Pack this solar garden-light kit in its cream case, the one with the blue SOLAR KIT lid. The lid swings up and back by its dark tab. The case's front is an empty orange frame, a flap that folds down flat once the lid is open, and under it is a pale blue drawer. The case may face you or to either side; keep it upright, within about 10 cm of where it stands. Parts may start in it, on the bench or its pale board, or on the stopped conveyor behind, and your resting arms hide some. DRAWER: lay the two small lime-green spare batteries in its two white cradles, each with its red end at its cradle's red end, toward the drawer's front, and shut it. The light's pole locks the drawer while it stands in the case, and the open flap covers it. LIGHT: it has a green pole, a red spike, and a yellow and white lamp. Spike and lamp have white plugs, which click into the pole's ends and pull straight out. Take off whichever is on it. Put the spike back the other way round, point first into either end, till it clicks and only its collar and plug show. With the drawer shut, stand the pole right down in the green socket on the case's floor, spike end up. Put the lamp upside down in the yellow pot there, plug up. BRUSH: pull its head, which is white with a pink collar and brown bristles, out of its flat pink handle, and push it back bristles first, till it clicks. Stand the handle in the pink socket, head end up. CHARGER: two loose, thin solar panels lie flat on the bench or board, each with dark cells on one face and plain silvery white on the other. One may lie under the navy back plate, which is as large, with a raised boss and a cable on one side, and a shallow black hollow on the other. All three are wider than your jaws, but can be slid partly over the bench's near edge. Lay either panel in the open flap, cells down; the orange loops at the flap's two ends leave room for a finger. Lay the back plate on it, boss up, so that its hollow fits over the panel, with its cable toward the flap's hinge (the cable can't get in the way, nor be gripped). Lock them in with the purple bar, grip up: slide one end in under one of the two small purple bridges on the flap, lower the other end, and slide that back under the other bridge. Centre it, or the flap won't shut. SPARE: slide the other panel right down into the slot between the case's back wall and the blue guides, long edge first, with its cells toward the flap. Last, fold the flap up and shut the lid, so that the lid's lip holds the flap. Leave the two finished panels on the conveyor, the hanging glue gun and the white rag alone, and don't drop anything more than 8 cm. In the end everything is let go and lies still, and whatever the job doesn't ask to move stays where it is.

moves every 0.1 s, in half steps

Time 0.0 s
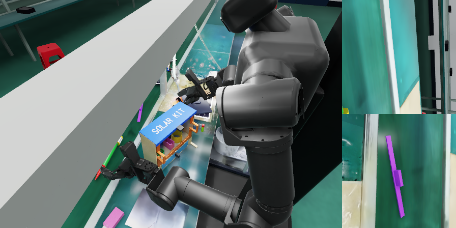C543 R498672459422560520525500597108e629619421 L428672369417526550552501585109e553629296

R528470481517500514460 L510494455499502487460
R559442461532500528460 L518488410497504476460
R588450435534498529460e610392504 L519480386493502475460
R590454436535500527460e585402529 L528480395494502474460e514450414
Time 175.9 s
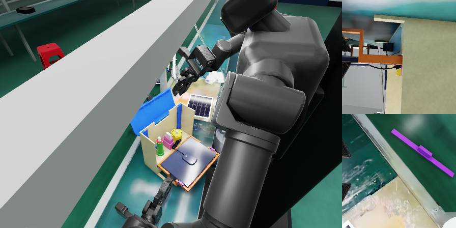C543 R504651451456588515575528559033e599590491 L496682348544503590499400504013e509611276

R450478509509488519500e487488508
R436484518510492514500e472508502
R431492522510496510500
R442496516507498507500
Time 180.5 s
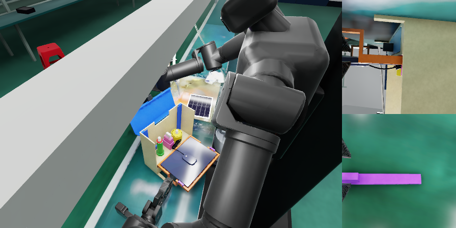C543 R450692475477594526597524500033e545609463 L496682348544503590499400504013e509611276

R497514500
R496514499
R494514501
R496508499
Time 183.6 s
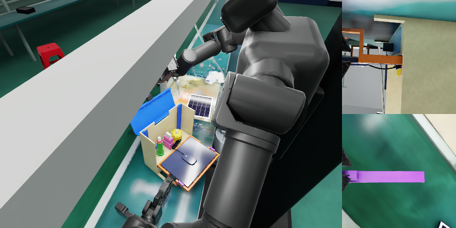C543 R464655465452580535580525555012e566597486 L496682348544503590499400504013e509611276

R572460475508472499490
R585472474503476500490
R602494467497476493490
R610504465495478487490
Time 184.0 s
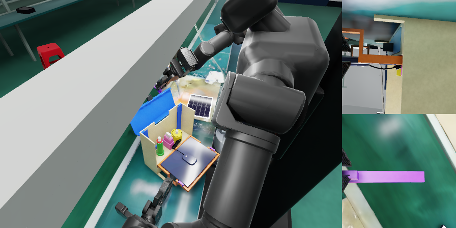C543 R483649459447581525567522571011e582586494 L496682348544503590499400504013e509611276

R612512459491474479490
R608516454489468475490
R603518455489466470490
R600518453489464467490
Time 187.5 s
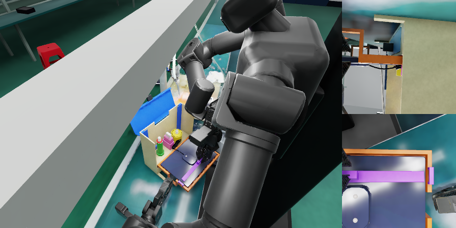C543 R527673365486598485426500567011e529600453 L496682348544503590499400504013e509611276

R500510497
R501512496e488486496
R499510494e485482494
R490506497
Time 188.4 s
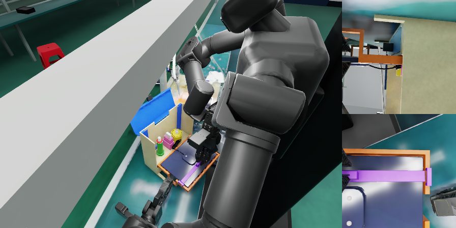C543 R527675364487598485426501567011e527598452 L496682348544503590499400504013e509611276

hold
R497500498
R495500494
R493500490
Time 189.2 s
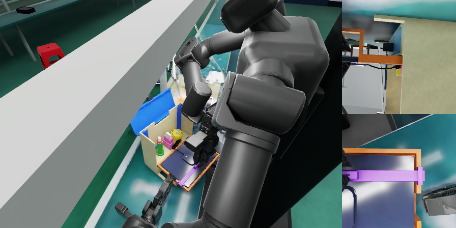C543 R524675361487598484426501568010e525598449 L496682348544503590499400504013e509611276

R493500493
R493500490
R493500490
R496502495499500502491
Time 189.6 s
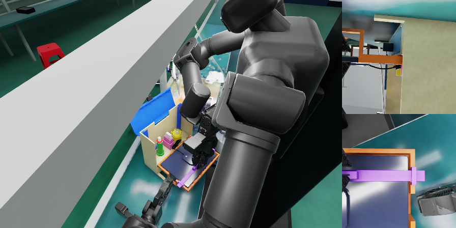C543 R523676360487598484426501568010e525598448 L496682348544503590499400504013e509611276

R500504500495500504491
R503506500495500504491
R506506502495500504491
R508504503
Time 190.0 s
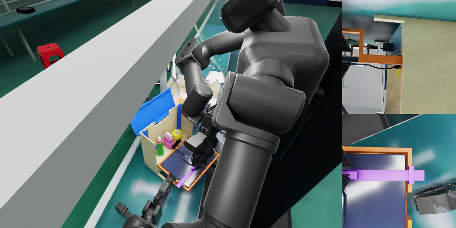C543 R522676359483597481426500567010e526599450 L496682348544503590499400504013e509611276

R511502508
R508502506
R503502502
hold
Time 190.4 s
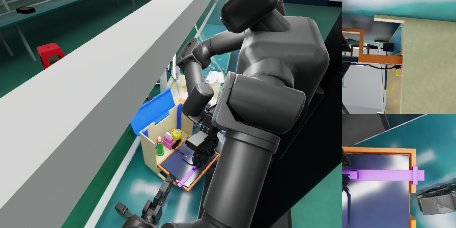C543 R523676360483597481426501567010e527599451 L496682348544503590499400504013e509611276

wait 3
R503502502
R505502503
R507502505
R508502506
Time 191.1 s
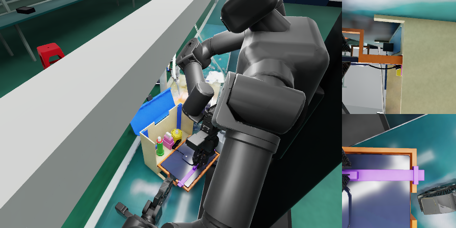C543 R523677361483597480426501568010e528600452 L496682348544503590499400504013e509611276

R509502509
R509502509
R507502507
R509502509
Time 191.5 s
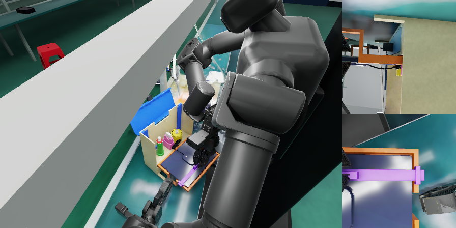C543 R524676361483596480427501568010e528600452 L496682348544503590499400504013e509611276

R500500500500500500492
R500500500
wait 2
R498500499
R497500498503496500491
R497500498
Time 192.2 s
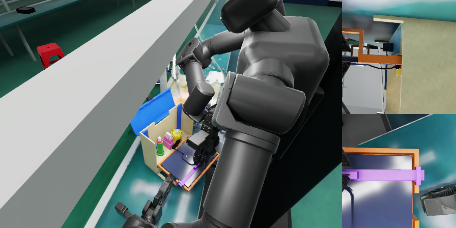C543 R524677361484597481426501567010e528599452 L496682348544503590499400504013e509611276

R496498499
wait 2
R499498502
R502498504
R504498505
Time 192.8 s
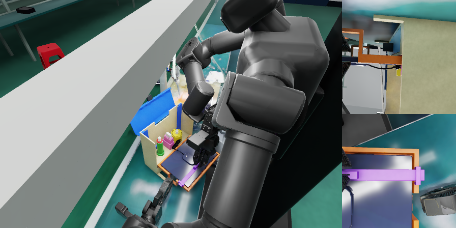C543 R524676361484597481425501567010e527599452 L496682348544503590499400504013e509611276

R505500506
R505500506
R507500507
R504500505
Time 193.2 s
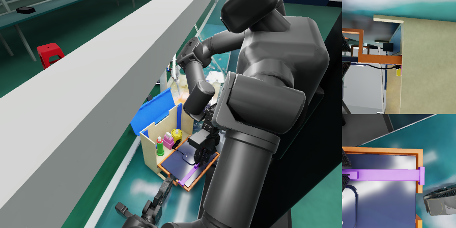C543 R525676363484597481425501566010e528599453 L496682348544503590499400504013e509611276

hold
hold
hold
R500500500500502500514
R500500500500502500513
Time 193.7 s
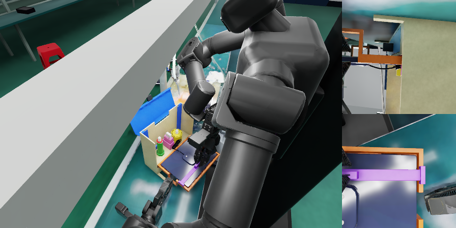C543 R525676363483597481426500567011e528599453 L496682348544503590499400504013e509611276

R500500500500500500511
R500500500500500500505
hold
hold
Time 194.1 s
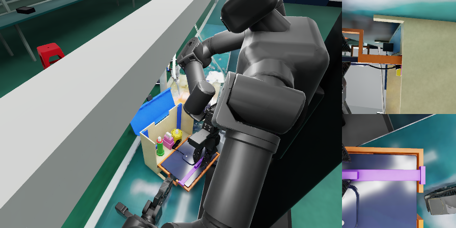C543 R525676363483597481426501567022e528599454 L496682348544503590499400504013e509611276

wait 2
R500468503
R501438506498502499500
R508454537488520496500
R518484574480534493500
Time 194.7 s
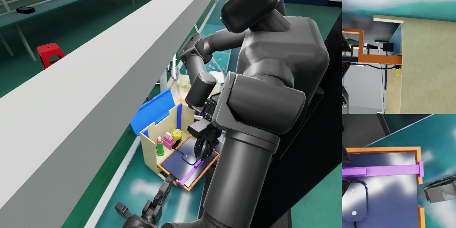C543 R527669368483596477432506573022e533597462 L496682348544503590499400504013e509611276

R535506599478542487500
R537510600476546485500
R532512604478544489500
R527512607481542492500
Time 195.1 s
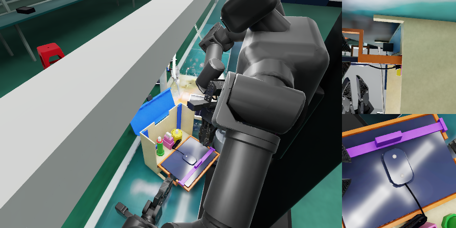C543 R533670388482592466458524587022e563592487 L496682348544503590499400504013e509611276

R516514609485538494540
R508516613488536499540
R497518615492532504533
R494518616495530507514
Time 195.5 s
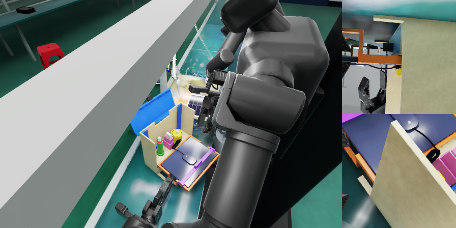C543 R533673410472588463478532592061e590578496 L496682348544503590499400504013e509611276

R485520617499528509505
R484522619501526508500
R482522619500526510500
R482522619500526510500
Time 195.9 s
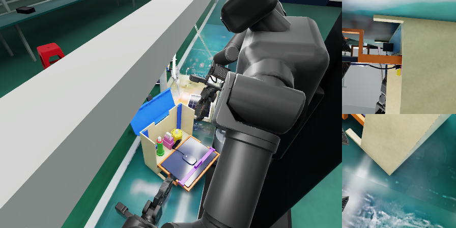C543 R528676433458585468493532594064e604568496 L496682348544503590499400504013e509611276

R489530620500526503500
R491532616502524497500
R487532618510524493500
R478528617517524493500
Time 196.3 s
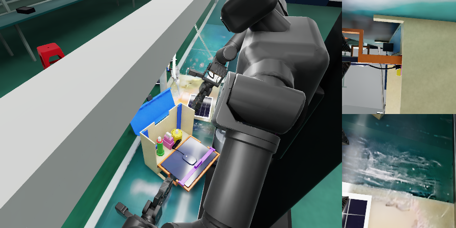C543 R526683456456587479511528595064e607565496 L496682348544503590499400504013e509611276

R471522617527522497500
R466516613533520502500
R463512611535520503500
R464514609535518503500
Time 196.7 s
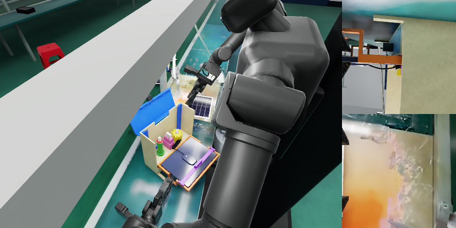C543 R520686480455589507526505596064e605567496 L496682348544503590499400504013e509611276

R475508563520510502500
R491502516506502502500
hold
hold
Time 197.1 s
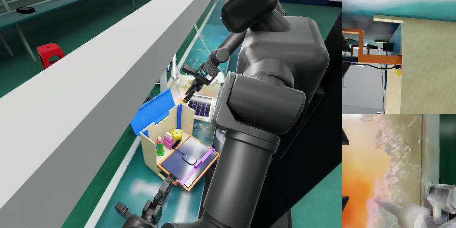C543 R518687486455588514528500596064e602569497 L496682348544503590499400504013e509611276

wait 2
R496522499
R491542499500496500500
R492546497
R496538499498498499500
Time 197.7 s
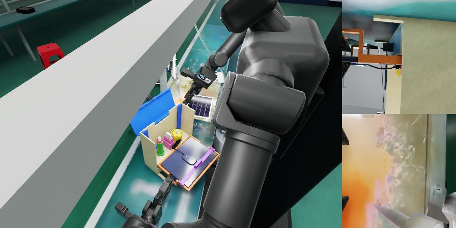C543 R517693486454588513527499596064e599572497 L496682348544503590499400504013e509611276

R502524497
R510514497
R513510495
R515508496
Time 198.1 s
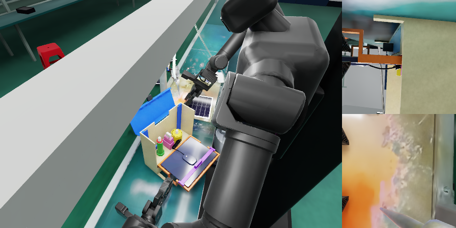C543 R518696485454588513527500596064e598574497 L496682348544503590499400504013e509611276

R526504494
R543504488
R552504485
R558506484
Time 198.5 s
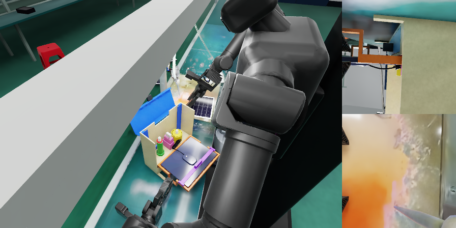C543 R524696483453587513526500596064e602572496 L496682348544503590499400504013e509611276

R558510484
R552510485
R548510488
R535508493
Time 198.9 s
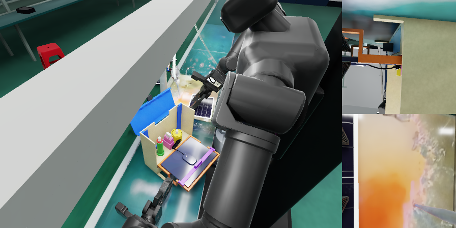C543 R530696481452587513526500596064e605570496 L496682348544503590499400504013e509611276

R530508492
R530508492
R532510493
R529508494
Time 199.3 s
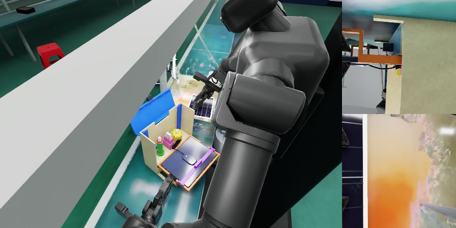C543 R533696481453587513526500596064e606570495 L496682348544503590499400504013e509611276

R530508492
R532510493
R526508494
R522508493
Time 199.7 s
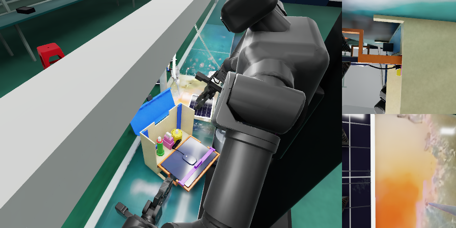C543 R535696480453587513526500596064e607569495 L496682348544503590499400504013e509611276

R518508496
R515508496
R515508496
R515508496
R515508496
R515508496
R515508496
R503496500
R492484501
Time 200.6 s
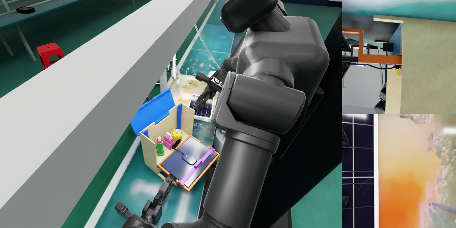C543 R536695479455588512526500596064e607569495 L496682348544503590499400504013e509611276

R457484512
R431490522
R441494517
R451496514
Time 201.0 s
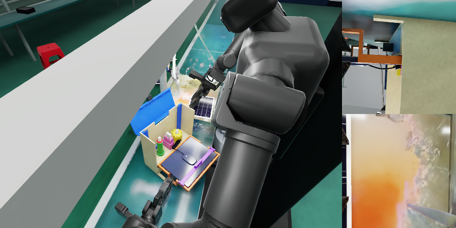C543 R527694482455588512527500596064e604570496 L496682348544503590499400504013e509611276

R456500513
R454496514
R463498511
R473498508
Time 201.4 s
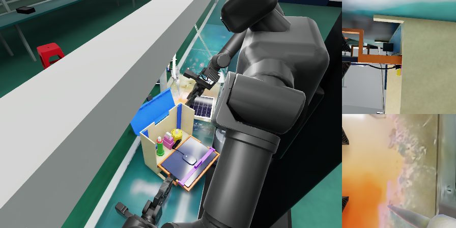C543 R520694484455588513527500596064e600572497 L496682348544503590499400504013e509611276

R479504505
R482508504
R485508504
R488506504
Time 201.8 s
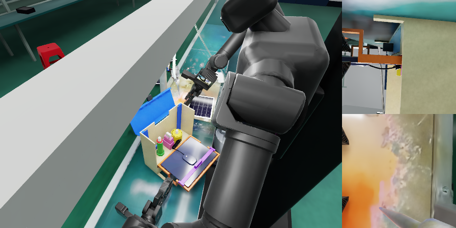C543 R518695485455588513527500596064e598574497 L496682348544503590499400504013e509611276

R492510501
R494512501
R497510500
R503508500
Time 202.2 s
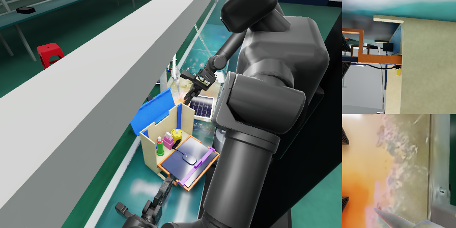C543 R516696485454588513527500596065e597575497 L496682348544503590499400504013e509611276

R506508499
R506506499
R506506499
R506506499
R506506499
R506506499
R506506499
R518508496497498490500
R531510490494498481500
R540510489495500479500
